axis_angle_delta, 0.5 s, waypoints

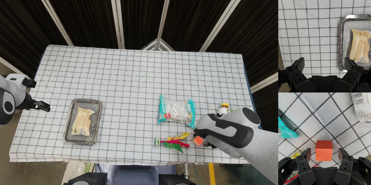R 280 -356 41, -19 17 -97, -67 -74 0, 58. L 385 443 182, 0 0 -100, -6 -100 0, 85. Camera 210 -6 865, 37 -2 -93, 2 -100 3

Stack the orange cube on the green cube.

right position: 0.2 0.1 -1.1; rotation: 0.04 0.36 -0.93 0.4; gripper: 1.8
left position: 0.0 0.1 0.0; rotation: -0.08 -0.96 0.27 0.2; gripper: 8.5
